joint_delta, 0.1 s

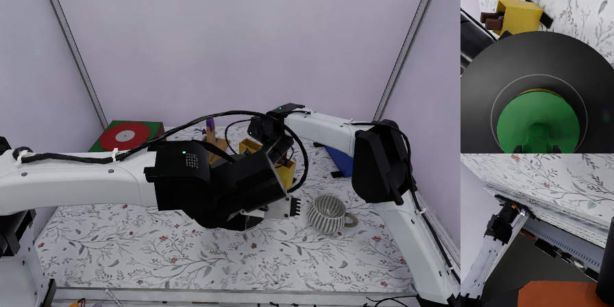R joints 38 137 125 -79 -63 49, 271 5 158, -58 69 -43, -43 -71 -56, 20. L joints -81 106 101 -59 -42 30, 184 -6 239, 69 -21 -69, -69 9 -72, 20. Camera -166 -6 654, 76 3 -65, 3 -100 -2

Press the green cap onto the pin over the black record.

R511487500471460497480 L524508476509500510480
